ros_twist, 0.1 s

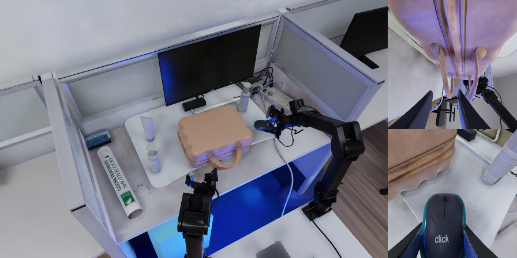R 421 -291 70, 59 51 -63, 70 -71 8, 51. L 303 60 57, 68 -72 -14, 10 -10 99, 36. Camera -192 401 1092, 57 -28 -77, -44 -90 0

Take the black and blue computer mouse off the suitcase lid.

right_twist: {linear: {x: 0.015, y: -0.014, z: -0.066}, angular: {x: -0.04, y: -0.02, z: -0.22}}
right_gripper: {position: 0.010}
left_twist: {linear: {x: 0.000, y: 0.000, z: 0.000}, angular: {x: 0.00, y: 0.00, z: 0.00}}
left_gripper: {position: 0.036}
